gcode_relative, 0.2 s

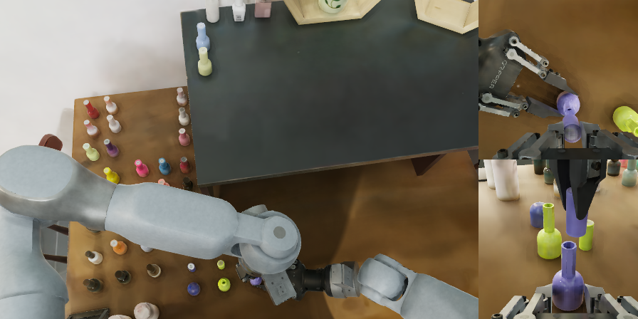R 237 -82 18, 20 86 -46, 97 -23 0, 29. L 241 -77 104, 0 0 -100, -30 95 0, 16. Camera 114 -19 995, 42 -6 -91, -14 -99 0

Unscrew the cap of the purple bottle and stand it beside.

T1 G91 G1 X-1.2 Y-0.8 Z-1.6 A-0.2 B0.2 C0.1 S45.9
T2 G91 G1 X25.7 Y0.0 Z-6.0 A0.0 B-0.2 C0.2 S0.0
